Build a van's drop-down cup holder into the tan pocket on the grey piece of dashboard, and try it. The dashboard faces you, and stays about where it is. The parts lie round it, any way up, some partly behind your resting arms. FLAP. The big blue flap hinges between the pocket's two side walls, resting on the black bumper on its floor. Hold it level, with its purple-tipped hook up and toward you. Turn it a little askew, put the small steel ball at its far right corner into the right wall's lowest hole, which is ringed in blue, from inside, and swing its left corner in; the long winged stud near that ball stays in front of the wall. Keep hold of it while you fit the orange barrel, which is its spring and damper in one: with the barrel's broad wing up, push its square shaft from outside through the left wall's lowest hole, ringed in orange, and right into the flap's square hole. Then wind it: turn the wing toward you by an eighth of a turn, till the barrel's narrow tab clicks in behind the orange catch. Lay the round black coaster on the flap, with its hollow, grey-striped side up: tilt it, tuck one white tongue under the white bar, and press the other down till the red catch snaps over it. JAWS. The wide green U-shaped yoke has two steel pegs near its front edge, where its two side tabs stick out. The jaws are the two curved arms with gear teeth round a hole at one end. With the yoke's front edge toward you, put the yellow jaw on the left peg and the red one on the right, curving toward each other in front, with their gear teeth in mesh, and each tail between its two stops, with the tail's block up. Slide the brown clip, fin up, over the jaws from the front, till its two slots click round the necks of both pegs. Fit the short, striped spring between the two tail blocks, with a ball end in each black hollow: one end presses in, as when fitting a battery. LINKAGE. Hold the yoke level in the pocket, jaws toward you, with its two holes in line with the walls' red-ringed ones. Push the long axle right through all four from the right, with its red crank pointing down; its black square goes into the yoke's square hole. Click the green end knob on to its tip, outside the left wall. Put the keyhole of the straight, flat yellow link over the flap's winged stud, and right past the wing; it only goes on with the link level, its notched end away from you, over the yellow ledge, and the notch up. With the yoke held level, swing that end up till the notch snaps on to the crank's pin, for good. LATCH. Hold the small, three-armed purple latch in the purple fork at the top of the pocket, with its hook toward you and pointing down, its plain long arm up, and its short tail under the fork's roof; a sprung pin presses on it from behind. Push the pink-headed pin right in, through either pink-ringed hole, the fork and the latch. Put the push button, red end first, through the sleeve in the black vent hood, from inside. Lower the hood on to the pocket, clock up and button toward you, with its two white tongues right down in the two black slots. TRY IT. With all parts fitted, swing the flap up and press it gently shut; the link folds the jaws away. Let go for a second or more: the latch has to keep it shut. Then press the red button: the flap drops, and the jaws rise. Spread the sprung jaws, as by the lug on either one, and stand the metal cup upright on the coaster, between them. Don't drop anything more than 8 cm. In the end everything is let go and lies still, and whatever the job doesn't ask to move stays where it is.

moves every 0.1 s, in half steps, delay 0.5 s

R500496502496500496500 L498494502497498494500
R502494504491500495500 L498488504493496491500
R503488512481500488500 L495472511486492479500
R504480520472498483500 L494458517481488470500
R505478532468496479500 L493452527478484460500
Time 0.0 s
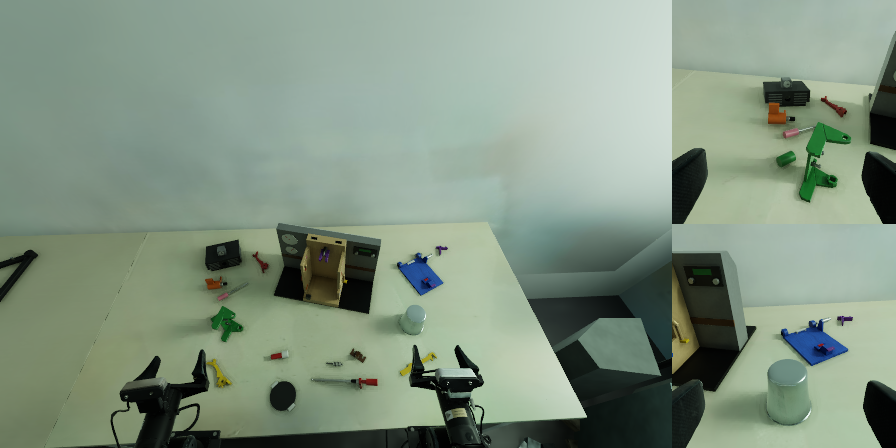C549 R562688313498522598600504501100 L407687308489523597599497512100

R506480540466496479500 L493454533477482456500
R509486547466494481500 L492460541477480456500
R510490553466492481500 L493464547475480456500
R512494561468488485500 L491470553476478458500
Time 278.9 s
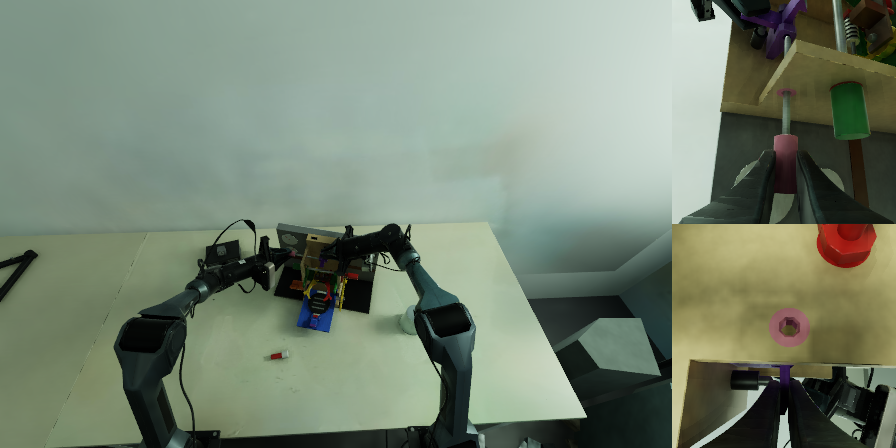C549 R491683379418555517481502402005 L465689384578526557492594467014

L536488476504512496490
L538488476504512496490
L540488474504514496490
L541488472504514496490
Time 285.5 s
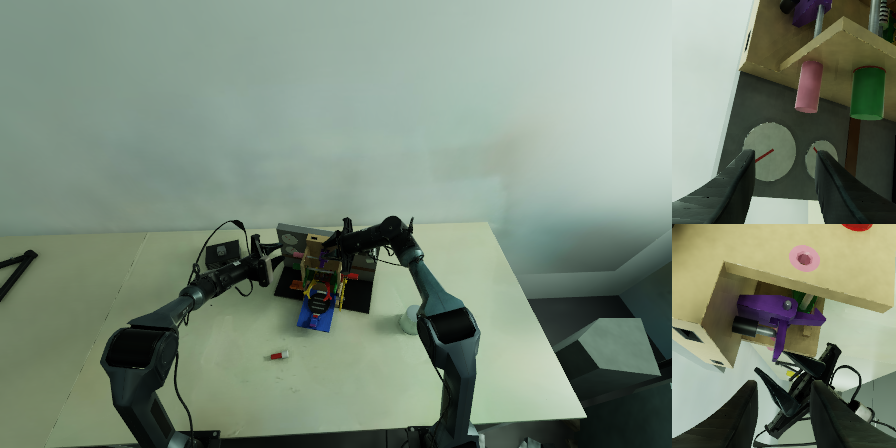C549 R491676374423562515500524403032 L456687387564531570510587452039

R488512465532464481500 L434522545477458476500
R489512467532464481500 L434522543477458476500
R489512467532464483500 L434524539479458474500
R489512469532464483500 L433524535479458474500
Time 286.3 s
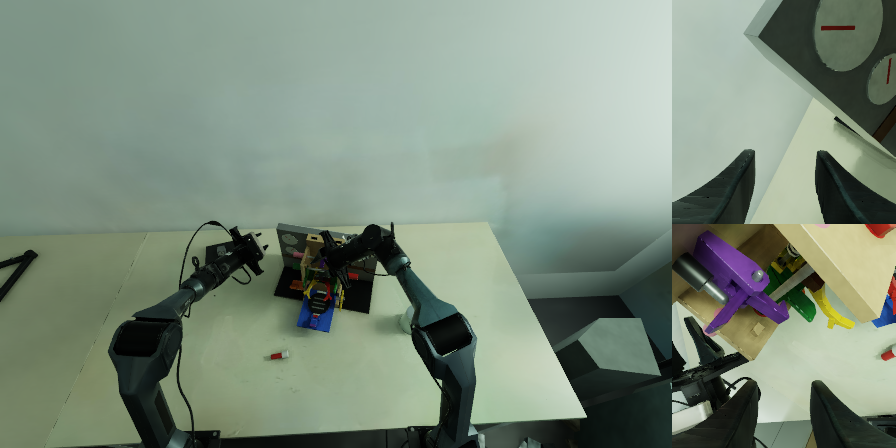C549 R486681364434575509544548424032 L438693401536541584551567446039

R489512471532460483500 L434528519483456474500
R489510471532460483500 L434526519483456474500
R489510471532460483500 L435526515485456473500
R489512471530460483500 L437526513485456473500
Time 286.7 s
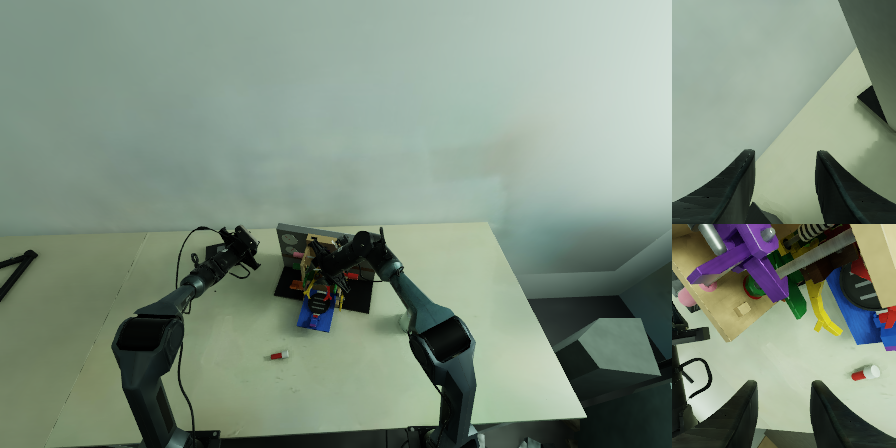C549 R483684359439579508562554443032 L428697406522546586571552453039

R489514473530458483500 L439528508487456471500
R489516473528458483500 L438530506487456471500
R491518473526458483500 L440530502487456473500
R491518473526458483500 L440530500487454473500
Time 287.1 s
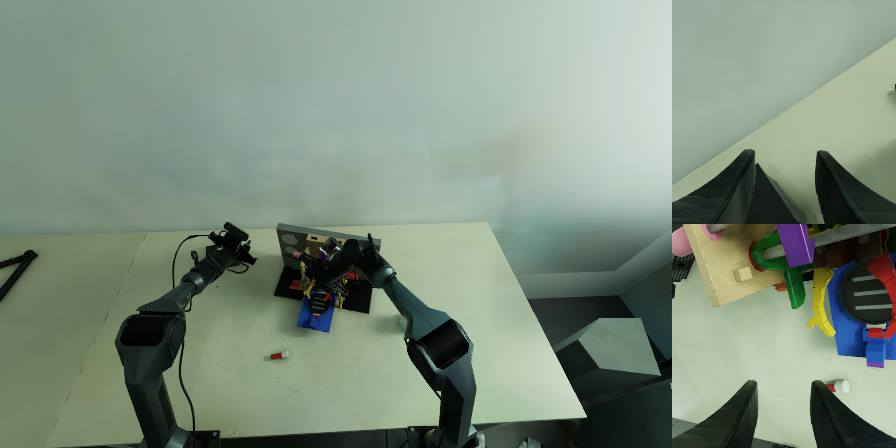C549 R480686354445583508577554467032 L419701408508552585587538468039

R491520473524456481500 L443528498489454475500
R491522475522456482500 L443528498489456475500
R491524475520456482500 L447528495490458477500
R491530473520456480500 L449528491490458477500
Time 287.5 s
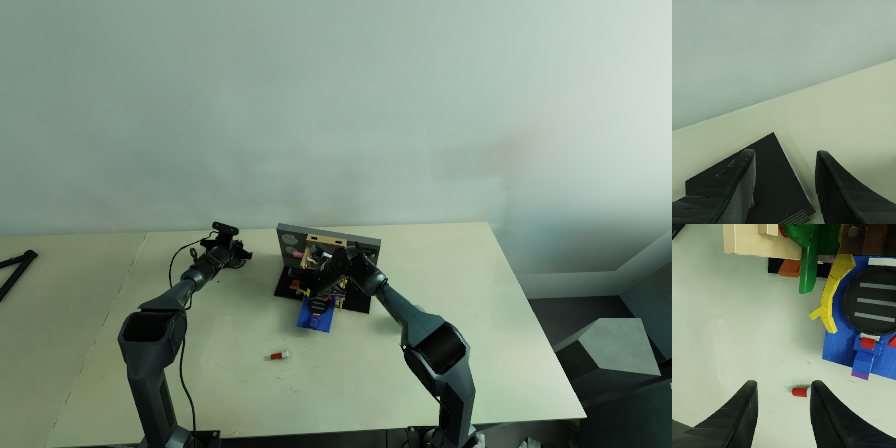C549 R478689350450586508586550490032 L411705408498558581596524486039

R491534473518454480500 L459522494492466483500
R491538473516454478500 L470516497495476488500
R493538473516454478500 L480508500499486494500
R493538473516454478500 L486504503500492498500
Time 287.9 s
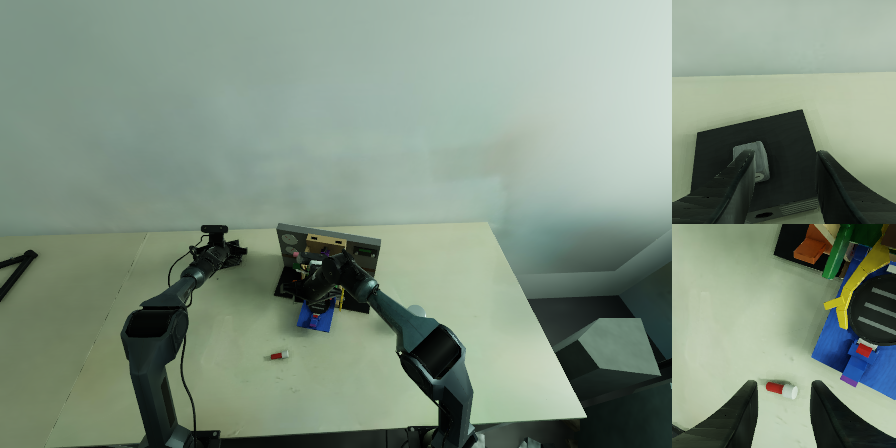C549 R475692345457590508589541520032 L403710407486566574599508512039

R493534473516452480500 L488502503
R493534473514452480500 L488502503
R493534473514452478500 L490500505
R493534473514452478500 L490500505
